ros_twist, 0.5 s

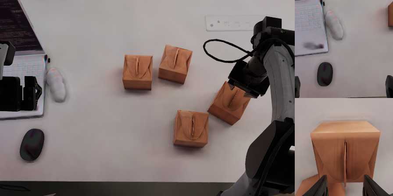R 351 -298 140, -1 1 -100, -53 -84 0, 41. L 270 269 316, 46 -1 -89, -3 -100 0, 98. Camera 58 -26 825, 36 0 -93, 1 -100 0

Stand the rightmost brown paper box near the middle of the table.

right_twist: {linear: {x: -0.004, y: 0.000, z: -0.057}, angular: {x: 0.00, y: 0.01, z: 0.00}}
right_gripper: {position: 0.025}
left_twist: {linear: {x: 0.000, y: 0.000, z: 0.000}, angular: {x: 0.00, y: 0.00, z: 0.00}}
left_gripper: {position: 0.098}
